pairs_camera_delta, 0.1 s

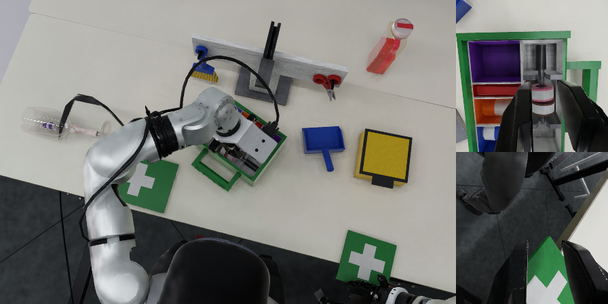R 244 273 865, -63 -1 78, -42 -83 -36, 25. L 28 -3 862, 28 44 85, -59 78 -20, 20. Camera 940, 0 -26 -97

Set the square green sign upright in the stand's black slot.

R: position x=+4 y=+11 z=+13 rotation rx=+7.0 ry=+0.0 rz=+11.8 | L: position x=+0 y=+0 z=+0 rotation rx=+0.0 ry=+0.1 rz=+0.1 grip=-1
